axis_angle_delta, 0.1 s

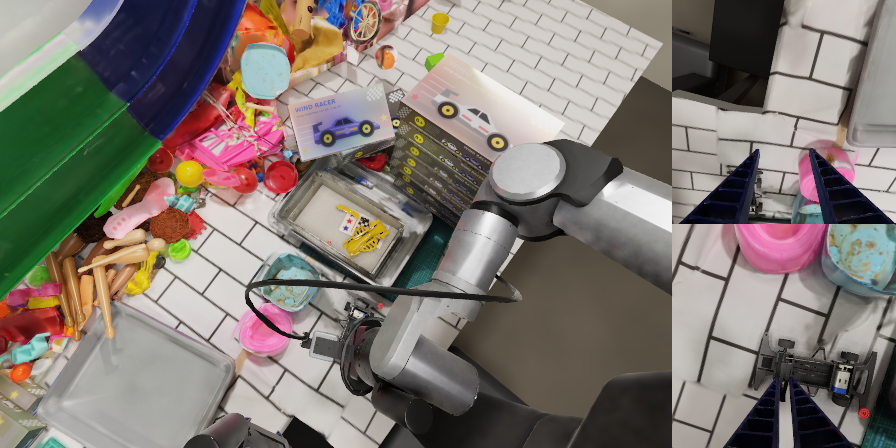R 285 23 57, 30 17 -94, 50 -87 0, 12. L 314 219 126, 0 2 -100, 94 33 1, 51. Camera 310 38 771, 22 -26 -94, -76 -66 1

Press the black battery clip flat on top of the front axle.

right position: -0.3 0.1 -0.6; rotation: 0.13 0.13 -0.98 0.8; gripper: 0.0
left position: 0.0 0.0 0.0; gripper: 5.2
